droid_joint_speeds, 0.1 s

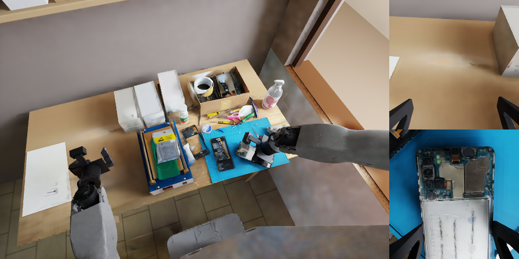R joints -17 -67 65 105 -48 -42 2, 367 -301 29, 17 19 -97, 72 -70 -1, 73. L joints -15 8 7 -100 9 22 2, 549 338 122, 90 6 -44, 7 -100 0, 89. Torso joints -118. Base. Head -18 62. Camera 178 37 833, 43 -14 -89, -32 -95 -1

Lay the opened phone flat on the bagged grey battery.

[0.01, -0.02, -0.36, 0.39, -0.57, -0.45, -0.66, 0.33, 0.00, 0.00, 0.00, 0.00, 0.00, 0.00, 0.00, 0.01, 0.000, 0.000, 0.000, 0.00, 0.00, 0.00]
